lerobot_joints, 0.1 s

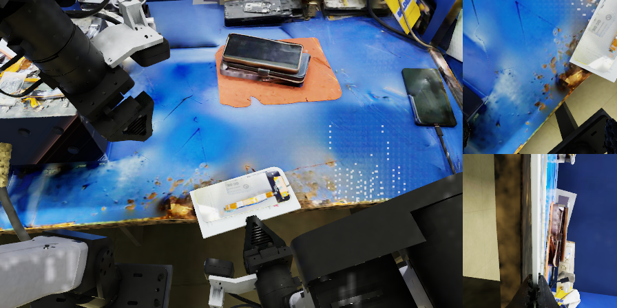R joints 106 112 18 21 80 -17, 111 -4 14, 94 31 -15, 14 5 99, 4. L joints -8 67 72 -84 10 36, 193 179 197, 15 -19 -97, -70 -71 3, 94. Camera -78 14 539, 53 4 -85, 5 -100 -2
{"right_j1.pos": 105.9, "right_j2.pos": 112.4, "right_j3.pos": 17.7, "right_j4.pos": 20.8, "right_j5.pos": 80.3, "right_j6.pos": -16.5, "right_grip.pos": 4, "left_j1.pos": -7.8, "left_j2.pos": 66.9, "left_j3.pos": 71.6, "left_j4.pos": -84.2, "left_j5.pos": 9.5, "left_j6.pos": 35.5, "left_grip.pos": 100}

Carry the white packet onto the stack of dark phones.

{"right_j1.pos": 102.4, "right_j2.pos": 96.5, "right_j3.pos": 20.2, "right_j4.pos": 7.2, "right_j5.pos": 79.5, "right_j6.pos": -21.6, "right_grip.pos": 0, "left_j1.pos": -7.9, "left_j2.pos": 66.7, "left_j3.pos": 71.8, "left_j4.pos": -83.6, "left_j5.pos": 9.3, "left_j6.pos": 35.6, "left_grip.pos": 100}
